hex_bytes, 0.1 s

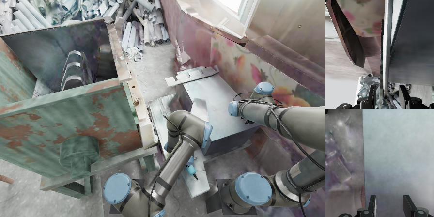R 519 853 558, 6 100 5, -29 -3 96, 40. L 189 933 624, 23 -6 97, 10 99 4, 35. Camera 920, -3 79 62, 100 3 0

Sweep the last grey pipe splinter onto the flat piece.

8008008008008008008BB8068088228008008009C1
